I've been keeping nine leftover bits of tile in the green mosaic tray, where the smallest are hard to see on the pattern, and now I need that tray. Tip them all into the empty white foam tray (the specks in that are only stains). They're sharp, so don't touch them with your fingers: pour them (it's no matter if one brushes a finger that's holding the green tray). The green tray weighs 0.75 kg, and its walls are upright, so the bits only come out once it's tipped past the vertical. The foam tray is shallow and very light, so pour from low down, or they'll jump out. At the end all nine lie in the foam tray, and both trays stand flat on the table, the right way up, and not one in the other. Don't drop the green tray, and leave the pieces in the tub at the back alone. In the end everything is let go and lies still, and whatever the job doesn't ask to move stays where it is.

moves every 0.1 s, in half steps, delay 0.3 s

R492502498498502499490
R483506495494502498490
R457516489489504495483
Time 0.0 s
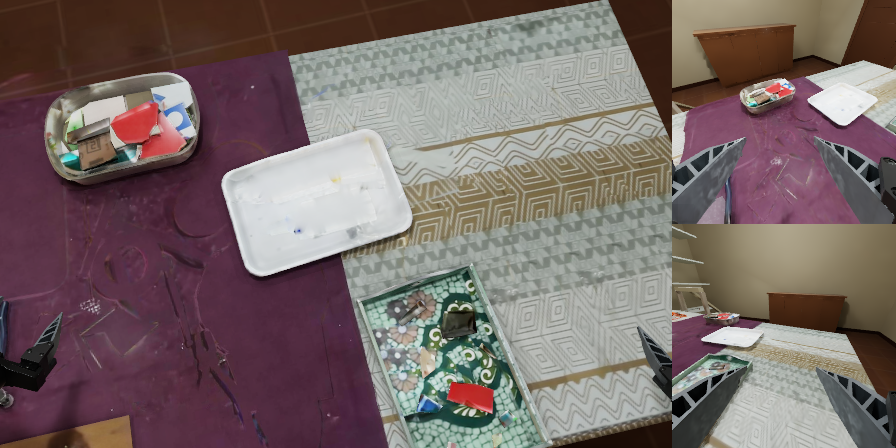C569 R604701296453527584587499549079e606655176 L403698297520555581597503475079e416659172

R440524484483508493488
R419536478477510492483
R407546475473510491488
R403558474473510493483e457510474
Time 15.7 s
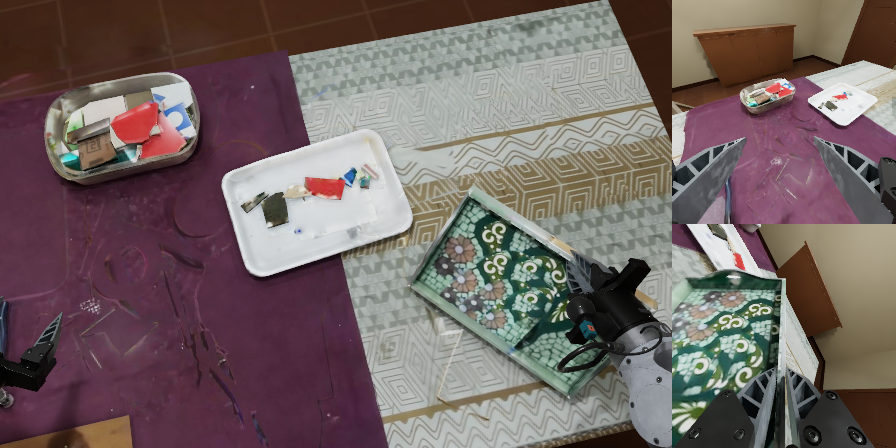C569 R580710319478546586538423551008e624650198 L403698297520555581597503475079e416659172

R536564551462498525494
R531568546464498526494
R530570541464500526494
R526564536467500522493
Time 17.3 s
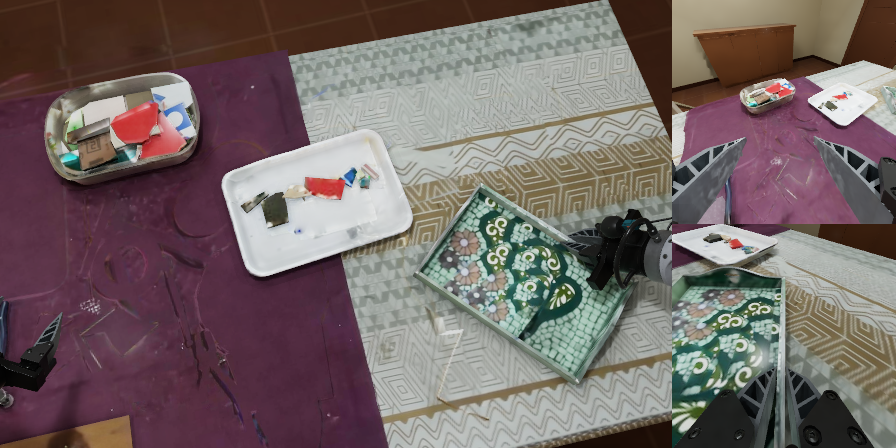C569 R592748337446574541559499581008e617668241 L403698297520555581597503475079e416659172

R501502496
R501502496
hold
R501502498498500501520
R501500498498500501520
R500500500500500500516
hold
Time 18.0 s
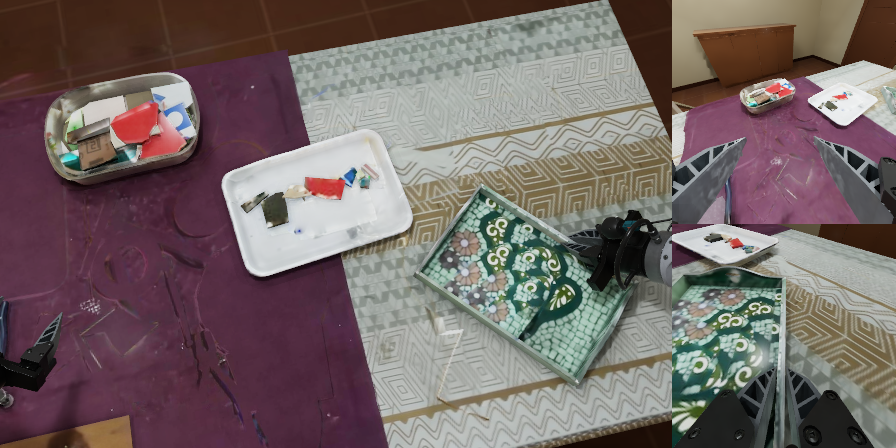C569 R592748336446574540559499581008e617668241 L403698297520555581597503475079e416659172

hold
hold
hold
R502484499
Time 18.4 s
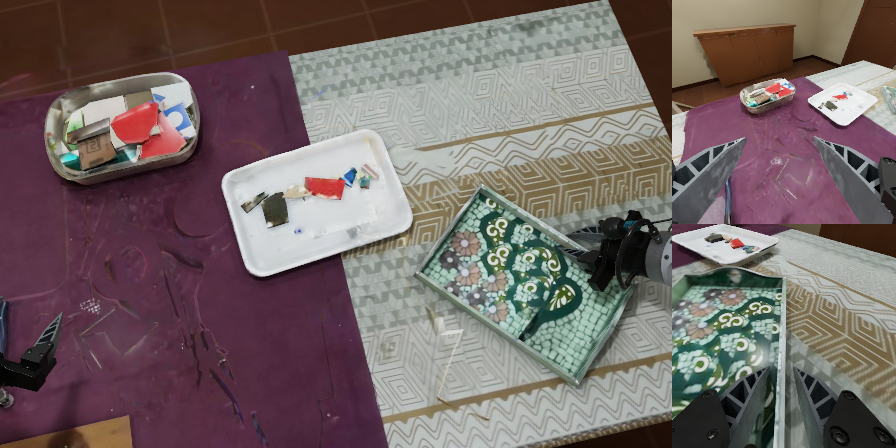C569 R592748336445574540559500581026e617668241 L403698297520555581597503475079e416659172

R507468496
R517434492500500500513
R523410485500500500513
R527392482501498498532
R527392478499498496525
R524408481499498496530
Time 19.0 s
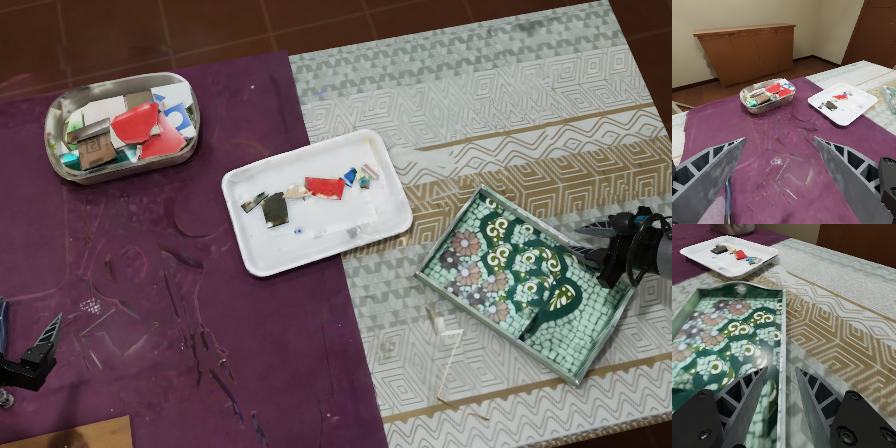C569 R593739335445573540559501580035e621663238 L403698297520555581597503475079e416659172

R521428485499498496518
R514458487499498498510
R506478491
R502494494
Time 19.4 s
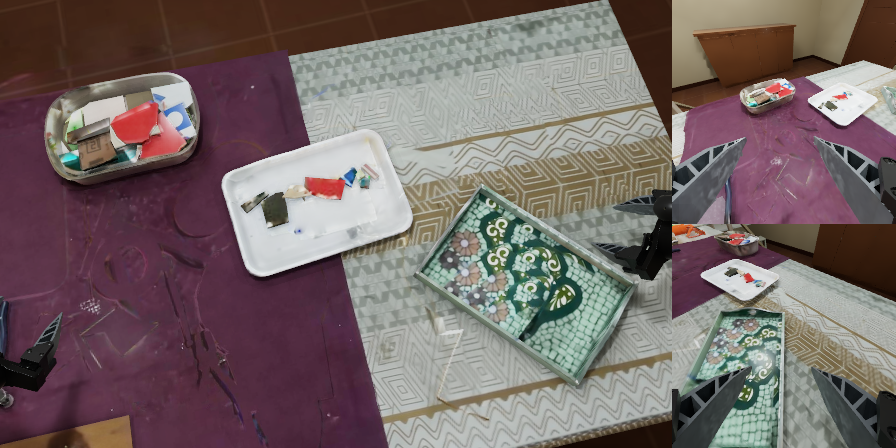C569 R597720333445573540559500581068e628652233 L403698297520555581597503475079e416659172

R501496498
hold
hold
hold
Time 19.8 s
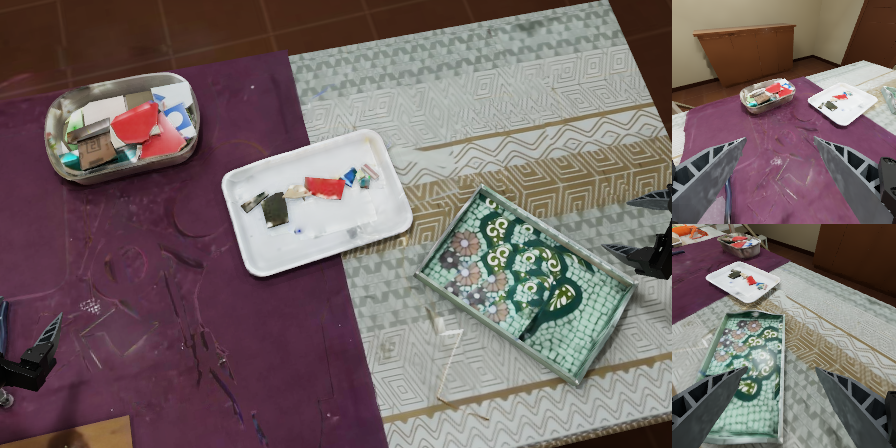C569 R599715331445574540559500581078e630647231 L403698297520555581597503475079e416659172

hold
hold
hold
hold
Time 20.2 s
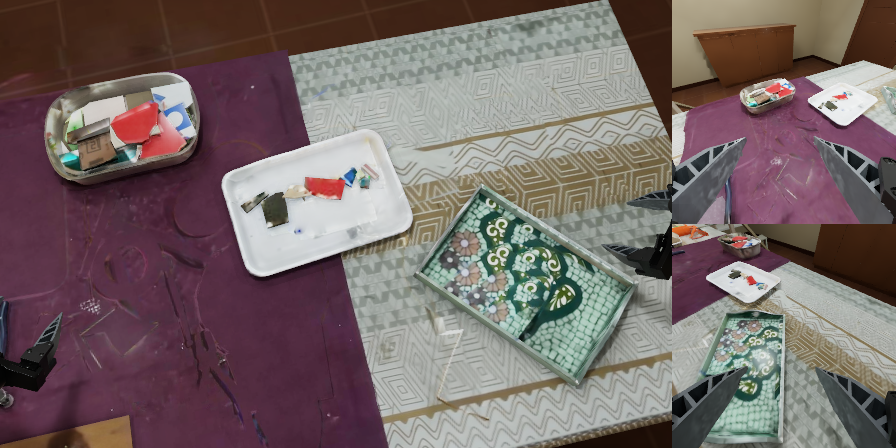C569 R599714331445574540559500581078e630647231 L403698297520555581597503475079e416659172

hold
hold
hold
hold
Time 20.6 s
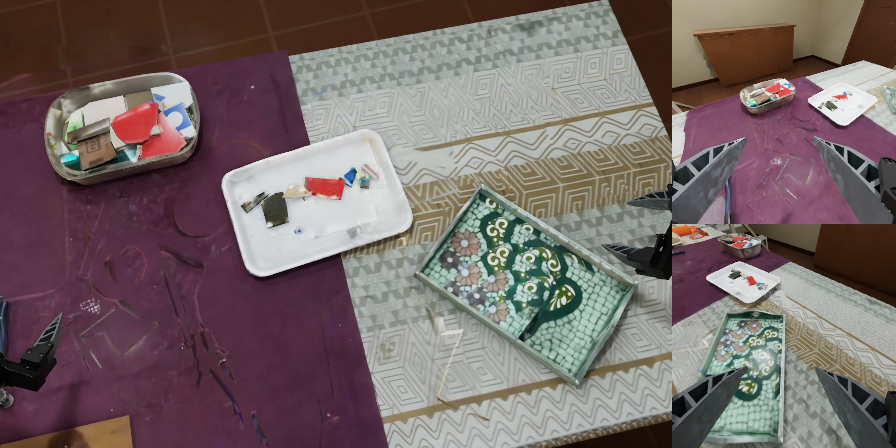C569 R599714331445574540558500581078e630647231 L403698297520555581597503475079e416659172

hold
hold
hold
hold
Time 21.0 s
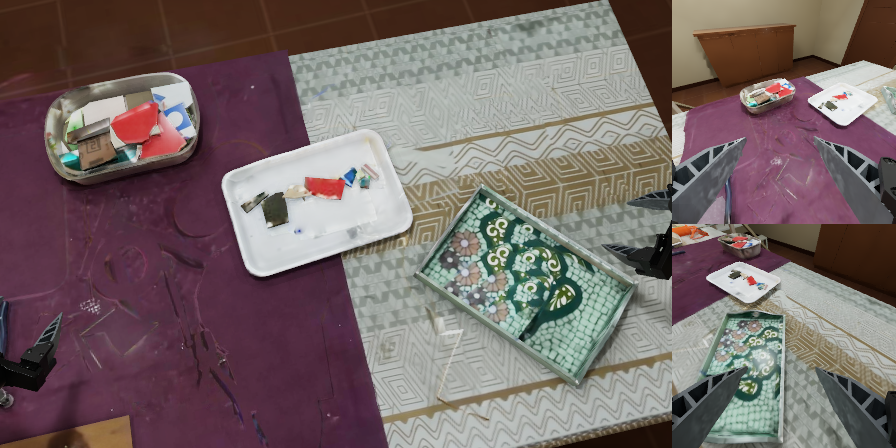C569 R599714331445574540558500581078e630647231 L403698297520555581597503475079e416659172

done
